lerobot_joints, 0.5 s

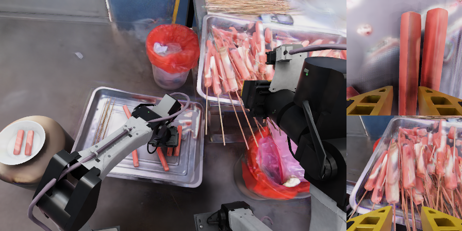R joints 0 65 109 -76 3 2, 247 -238 636, 86 -5 -52, -6 -100 0, 27. L joints -43 106 80 -47 9 -32, 283 -66 277, 10 -31 -95, -22 -93 28, 23. Camera -3 4 996, 47 -12 -87, -14 -99 6
{"right_j1.pos": 0.2, "right_j2.pos": 64.6, "right_j3.pos": 109.1, "right_j4.pos": -75.5, "right_j5.pos": 3.4, "right_j6.pos": 2.1, "right_grip.pos": 29, "left_j1.pos": -42.6, "left_j2.pos": 106.2, "left_j3.pos": 79.9, "left_j4.pos": -47.3, "left_j5.pos": 9.5, "left_j6.pos": -31.8, "left_grip.pos": 24}

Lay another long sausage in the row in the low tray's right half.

{"right_j1.pos": 0.2, "right_j2.pos": 64.6, "right_j3.pos": 109.1, "right_j4.pos": -75.5, "right_j5.pos": 3.4, "right_j6.pos": 2.1, "right_grip.pos": 29, "left_j1.pos": -49.8, "left_j2.pos": 102.0, "left_j3.pos": 87.5, "left_j4.pos": -67.3, "left_j5.pos": -8.0, "left_j6.pos": -59.3, "left_grip.pos": 34}
